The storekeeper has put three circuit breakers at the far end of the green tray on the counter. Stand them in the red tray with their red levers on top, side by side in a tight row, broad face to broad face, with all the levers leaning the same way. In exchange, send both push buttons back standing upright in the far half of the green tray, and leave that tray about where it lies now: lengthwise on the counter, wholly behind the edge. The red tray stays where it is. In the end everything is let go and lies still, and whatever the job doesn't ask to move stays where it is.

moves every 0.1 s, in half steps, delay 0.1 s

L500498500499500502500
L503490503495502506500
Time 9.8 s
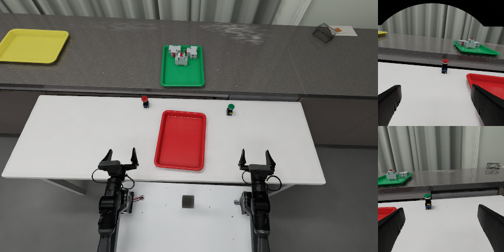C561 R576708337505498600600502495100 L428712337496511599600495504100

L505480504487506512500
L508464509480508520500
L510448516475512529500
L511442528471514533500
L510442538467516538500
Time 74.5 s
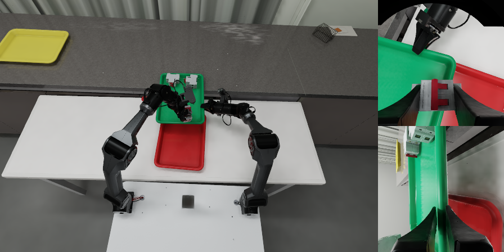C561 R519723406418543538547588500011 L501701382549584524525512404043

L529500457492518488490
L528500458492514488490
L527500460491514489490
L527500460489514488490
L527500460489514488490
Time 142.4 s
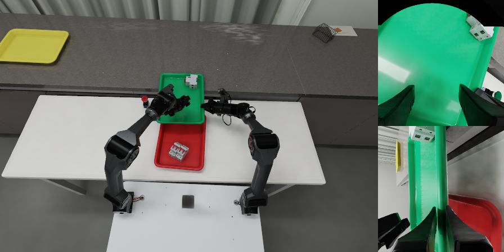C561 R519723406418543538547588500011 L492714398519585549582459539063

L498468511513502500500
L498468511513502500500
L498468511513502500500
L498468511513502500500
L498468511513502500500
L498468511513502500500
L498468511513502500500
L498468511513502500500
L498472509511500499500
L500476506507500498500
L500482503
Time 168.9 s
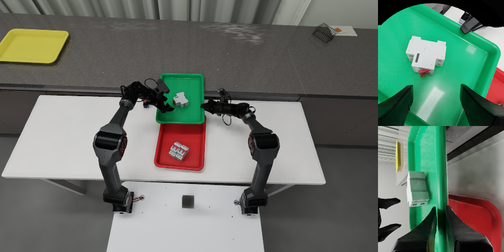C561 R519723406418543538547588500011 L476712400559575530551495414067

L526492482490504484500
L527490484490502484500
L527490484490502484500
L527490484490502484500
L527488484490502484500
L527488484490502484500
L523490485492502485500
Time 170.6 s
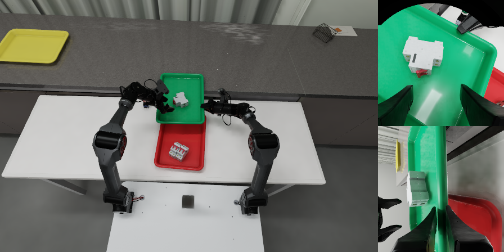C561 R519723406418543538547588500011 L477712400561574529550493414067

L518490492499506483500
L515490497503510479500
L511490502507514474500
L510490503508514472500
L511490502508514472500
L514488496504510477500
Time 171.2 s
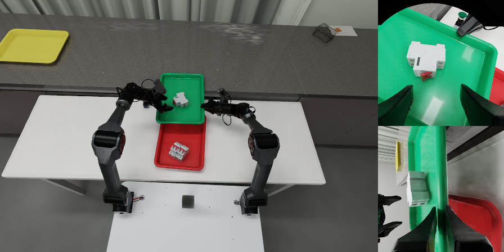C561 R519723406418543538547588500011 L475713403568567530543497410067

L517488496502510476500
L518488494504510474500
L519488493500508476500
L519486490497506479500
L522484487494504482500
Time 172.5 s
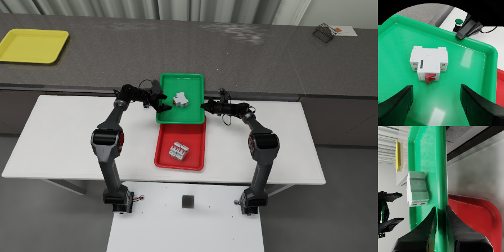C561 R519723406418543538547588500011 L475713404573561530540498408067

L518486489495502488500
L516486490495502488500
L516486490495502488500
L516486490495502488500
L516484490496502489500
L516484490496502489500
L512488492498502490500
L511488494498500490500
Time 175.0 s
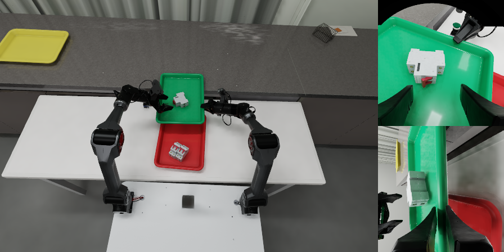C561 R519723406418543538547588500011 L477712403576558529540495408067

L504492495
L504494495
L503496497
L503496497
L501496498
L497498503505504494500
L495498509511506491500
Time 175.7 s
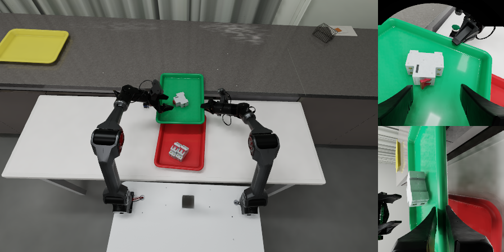C561 R519723406418543538547588500011 L477712403577557529539494408067

L495502515515506486500
L494510516513504485500
L497514516512504486500
L498510511509504489500
L501508511508504491500
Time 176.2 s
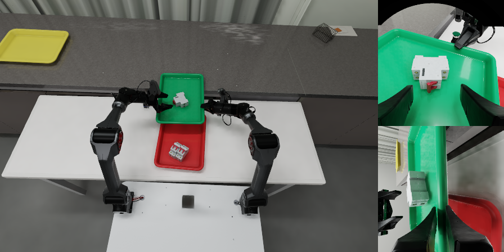C561 R519723406418543538547588500011 L476713406582548532537500407067

L502508510506504490500
L503510508506504490500
L503506503505504491500
L504502498502504494500
L505498494
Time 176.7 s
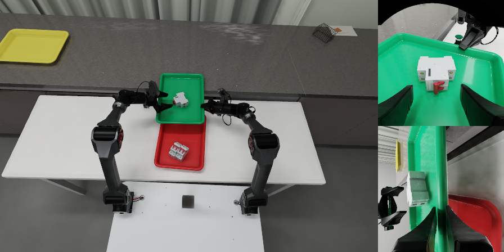C561 R519723406418543538547588500011 L476715409584543534537503407067

L504498493
L504498493
L504498493
L504498493
L504500493
L504500493
L502500494
L503500497
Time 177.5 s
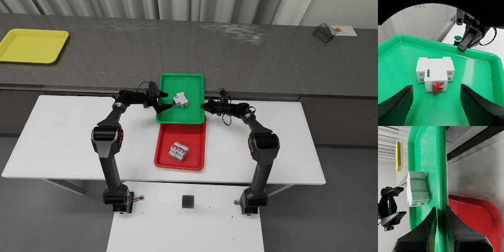C561 R519723406418543538547588500011 L476715408584542533536503407067

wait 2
L517512504498496499500
L528522511500494497500
L525524511500492497500
L529524512
L528522511
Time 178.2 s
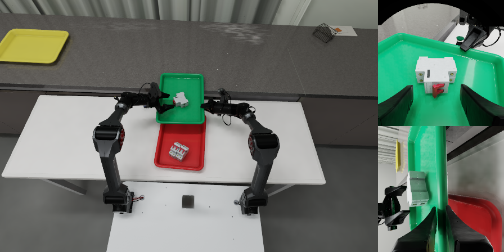C561 R519723406418543538547588500011 L479718409584541536539501408067

L526518512502496501500
L523512510
L521508510
L520508507
L520508507
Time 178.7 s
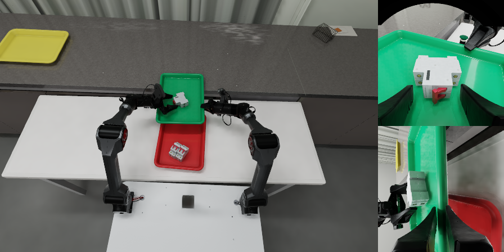C561 R519723406418543538547588500011 L483722411583541538541501409067

L520504507
L518498507
L513494506
L509492505
L507492504
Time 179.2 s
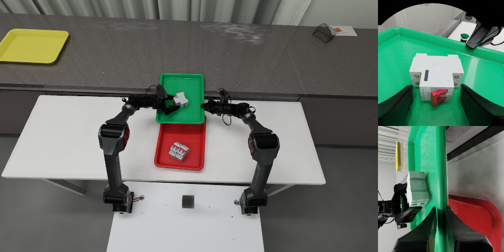C561 R519723406418543538547588500011 L485724412583541538541500409067

L507492504
L507492504
L507490504
L507490501
L507490501
L507490501
L507490501
L507490501
L507490501
L507490501
L504492501
L502494501
L499496502
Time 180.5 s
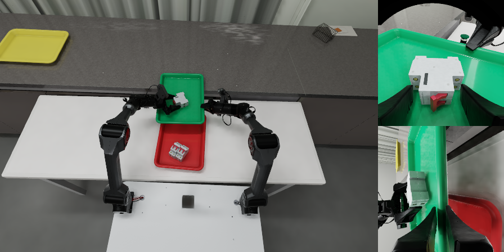C561 R519723406418543538547588500011 L486723412583541538541501409067

L500496500
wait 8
L500498500500500500460
L500498500500500500460
L500498500500500500460
L500496500500500500460
L500498500500500500460
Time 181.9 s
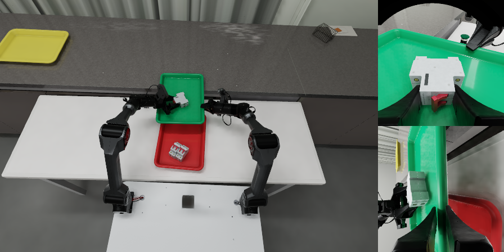C561 R519723406418543538547588500011 L486723412583541538541501409043

L500498500500500500460
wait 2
L500476497
L500454494
L501438490
L502424489
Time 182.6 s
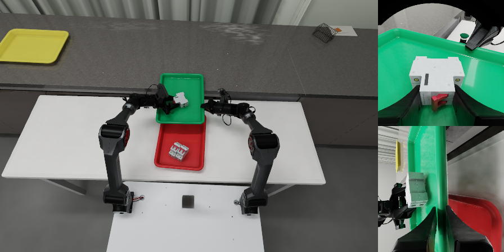C561 R519723406418543538547588500011 L485720412582543537541502409043

L507422480506504500490
L512426471507510504490
L519438453511518512490
L524448444516522519490
L525462440519526524490
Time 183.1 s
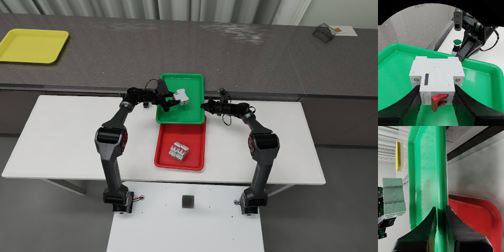C561 R519723406418543538547588500011 L487708406582547534533510406043

L524472441520526525490
L520482443520526525490
L516488448522526527490
L512494449522526527490
L510502451521526528490
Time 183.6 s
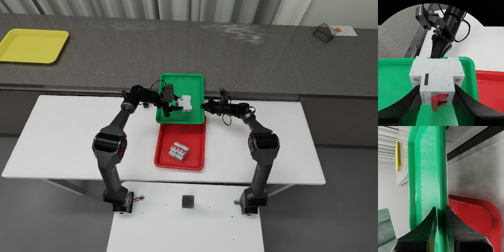C561 R519723406418543538547588500011 L491703392577559522505529405043

L508504454521524528490
L505506457523524528490
L503510460523524528490
L502514464523524528490
L498518469522524530490
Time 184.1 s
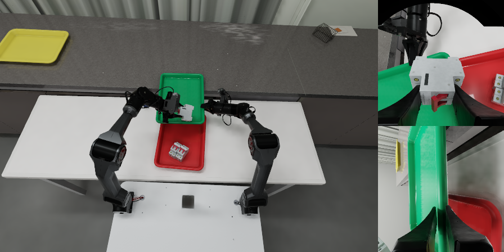C561 R519723406418543538547588500011 L492703381569570516479540411043

L495520472522524530490
L491522477522522530490
L490522481519518527490
L491520489516514521490
L491520498514510517490
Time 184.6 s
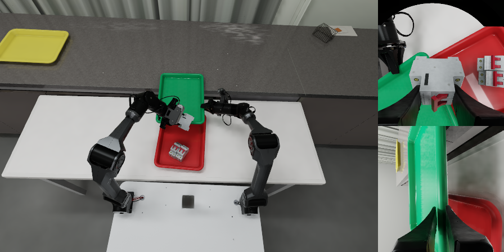C561 R519723406418543538547588500011 L491704372558581512455544422043

L492520503513508516490
L490522505513506516490
L490522505511506515490
L492522506511506515490
L491522508513506516490
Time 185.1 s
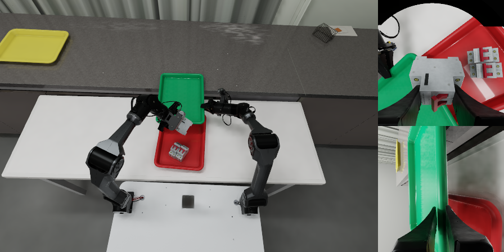C561 R519723406418543538547588500011 L489705369551585512445543429043

L494520513511502512490
L496518517508500507490
L497516521506496502490
L497514521506496502490
L497514521506496502490
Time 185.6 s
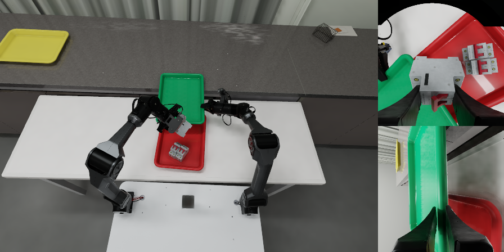C561 R519723406418543538547588500011 L489706368548587512441542431043

L499514523506496502490
L499514523506496502490
L499514523506496502490
L499514523506496502490
L498514524506496502490
L499514523504496501490
L500512518
L500512516
L500512516
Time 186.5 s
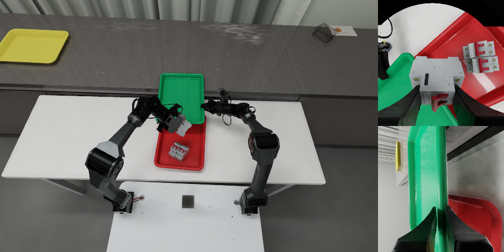C561 R519723406418543538547588500011 L489706368548587513441543432043

L500512516
L500512516
L500512513
L499508510
L498504506
L499502504
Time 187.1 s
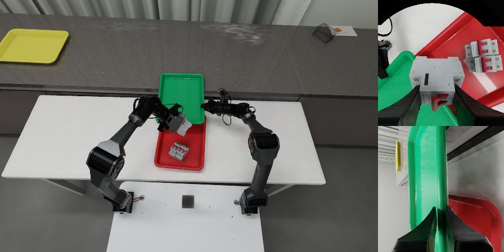C561 R519723406418543538547588500011 L489707370547587514441543431043

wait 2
L497500503
L497500503
hold
L494502498503502505490
L491504492506508511490
L485510487511512520490
L481512479515516526490
L476512476517518533490
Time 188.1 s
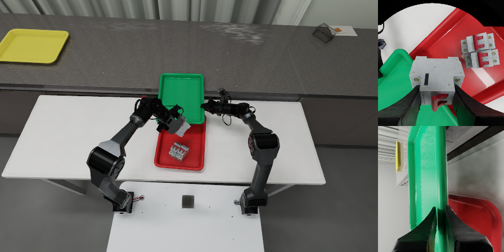C561 R519723406418543538547588500011 L487710369540590515434540436043

L469512478518516537490
L462512483519512540490
L456512486520508541490
L451514492519502543490
L449516495520496544490
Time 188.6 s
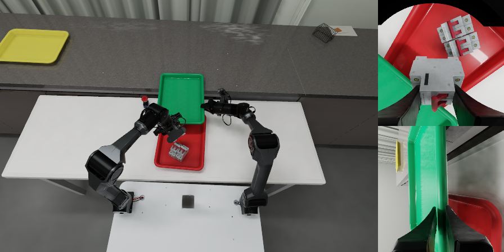C561 R519723406418543538547588500011 L481714364518596521419527447043

L452518498519488540490
L454518498517482536490
L462512501516484527490
L468510504516484524490
L471508506514484520490
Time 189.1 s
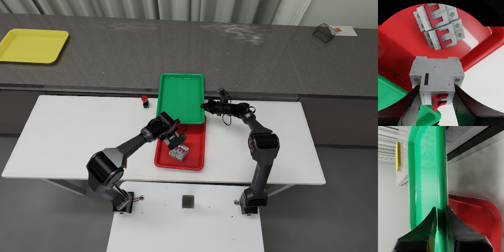C561 R519723406418543538547588500011 L475718362498596529420516442043

L474508506514484520490
L475508508513488519490
L476510506511488518490
L479512506508488515490
L479512506508490515490
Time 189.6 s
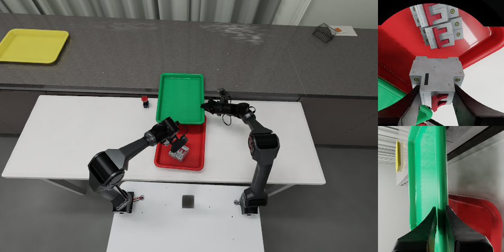C561 R519723406418543538547588500011 L474720360491594532426515434043

L479508509507494514490
L480502511507498514490
L480498511507500514490
L480498511505502515490
L480498511505502515490
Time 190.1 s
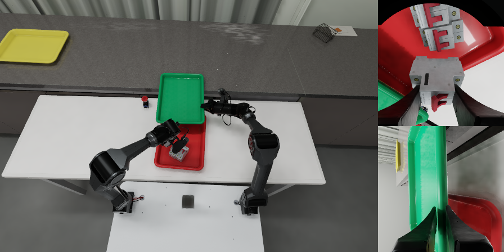C561 R519723406418543538547588500011 L474721360490594532428515432043

L480498511505502515490
L480498511507502514490
L480496511507502514490
L478496513507502514490
L478496513507502514490
L480496511507502514490
L480496511507502514490
L478496513507502514490
L479502509507498516490
L479508506507494516490
L478510505507490516490
L476512503507490516490
L476512503508488515490
L476508506508492515490
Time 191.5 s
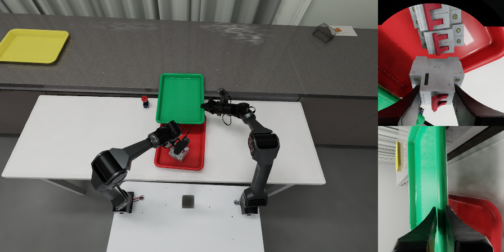C561 R519723406418543538547588500011 L474723359486594532433515428043

L477504509508496515490
L477498512507500516490
L477498512507502516490
L477498512507502516490
L477496512505502515490
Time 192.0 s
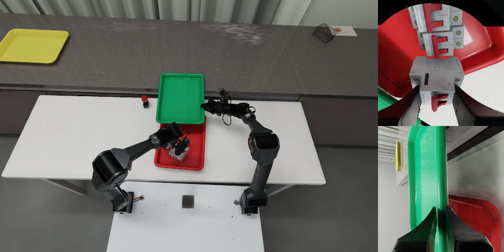C561 R519723406418543538547588500011 L474724358486593532434515426043

L477496512505502515490
L477496512505502515490
L477496512505502515490
L477496512505502515490
L477496512505502515490
L481496510505502512490
L484498507504500511490
L489498501502500507490
L490500499
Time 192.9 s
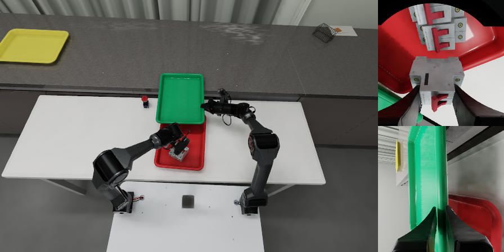C561 R519723406418543538547588500011 L473724360482592535433515427043

L493498499
L493498499
L493498499
L492498501
L492498501
L493498499
L493500499
L493500499
L493500499
L493500499
L494506495502494504490
L498514490500488503490
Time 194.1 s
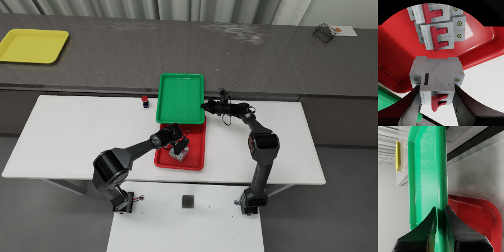C561 R519723406418543538547588500011 L472724360481592535433514427043

L500520487500484503490
L502522486499484502490
L500520487499486502490
L499518489499488502490
L497512492499492502490
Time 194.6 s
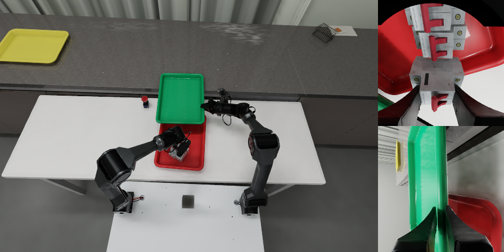C561 R519723406418543538547588500011 L473728357478592533440514421043

L498512490499492502490
L498514490499492502490
L501514490500492503490
L498510493500494503490
L498506496
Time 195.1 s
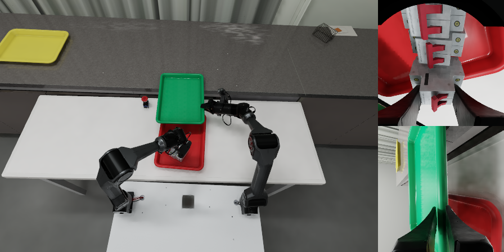C561 R519723406418543538547588500011 L474730356476591532444514418043

L497502497
L496502499
L496502499
L496502499
L496502499
L496502499
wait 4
L502508501499498504490
L506516502501496508490
L507522504502494513490
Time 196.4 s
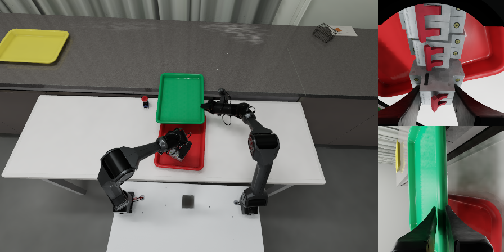C561 R519723406418543538547588500011 L473733356471590532445511417043

L510520506504494511490
L508518507503494508490
L505516504503496505490
L507506501
L510502498
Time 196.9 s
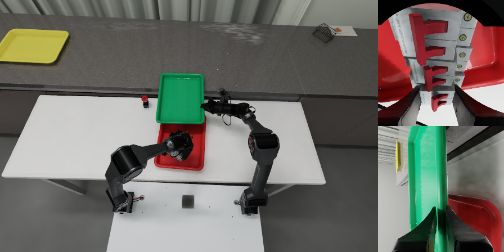C561 R519723406418543538547588500011 L474736356466588533446510416043

L511502496
L514502496
L515504495
L516504493
L514504493
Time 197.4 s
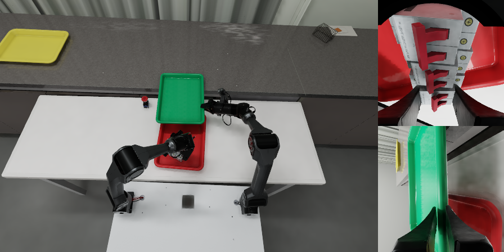C561 R519723406418543538547588500011 L476736356465588533446510417043

L514504493
L511504494
L512504492
L512506492
L512506492
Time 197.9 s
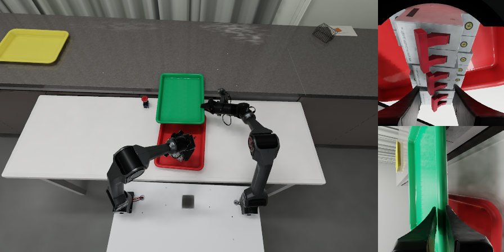C561 R519723406418543538547588500011 L476736356465587534446510417043

L512506492
L512504492
L511506494
L511506494
L511504494
L511504494
L511506494
L511506494
L511506494
L511504494
L511504494
L511504494
L510504495
L510504495
L512506492
L516506490
L516506490
L513506490
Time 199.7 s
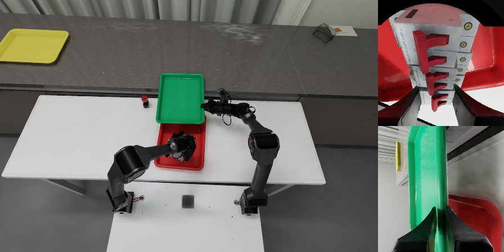C561 R519723406418543538547588500011 L477736355465587534446510417043

L511506494
L509506492
L509506492
L509506492
L509506492
L511506494
L508506494
L507506495
L507506495
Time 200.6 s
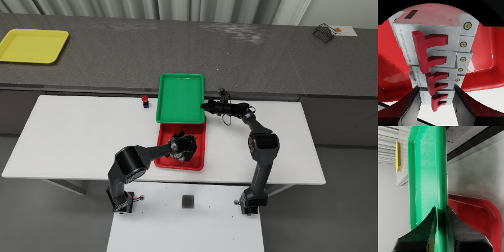C561 R519723406418543538547588500011 L478736355465587534446511416043

L507506495
L507506495
L507506495
L507506495
L505504497
L505504497
L504504498
L504504498
L504504498
L501504498
L501504498
L501504498
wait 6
L501502498498500499526
L501502498498500499526
L500502497498500499521
L489494504
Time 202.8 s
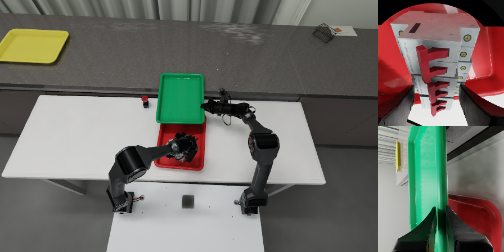C561 R519723406418543538547588500011 L480737354468589533447512416067

L486494504
L486494504
L486494504
L486494504
L486494504
L491482498501502498500
L499470492504506493500
L506454487507510485500
L516438487511512478500
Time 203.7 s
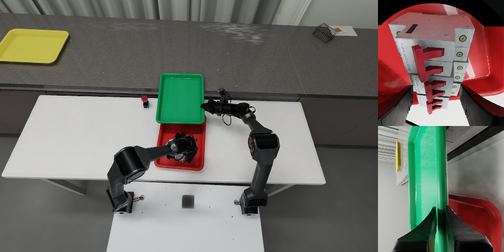C561 R519723406418543538547588500011 L480736352471590533446513417067

L511420499515512473500
L505410510515510471500
L494414532516500466500
L487424549516490463500
L482444558512482465500
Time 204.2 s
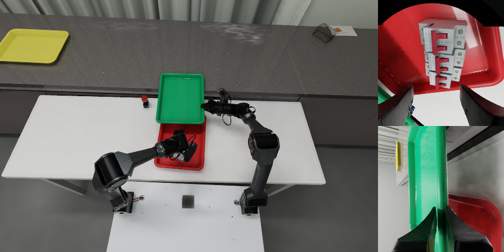C561 R519723406418543538547588500011 L480721354491591540452531418067

L487458555510482469500
L494466547508484472500
L499468541508486475500
L503468539510490477500
L506468536510490479500
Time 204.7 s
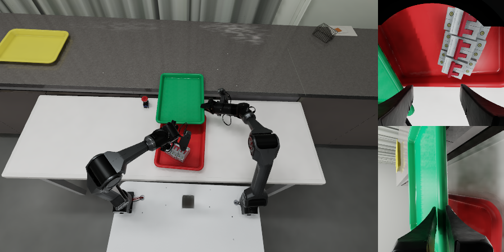C561 R519723406418543538547588500011 L477720359497592539467536413067

L506466536510492479500
L508468531510494482500
L508468531510494482500
L508466533511494481500
L508466531512494484500
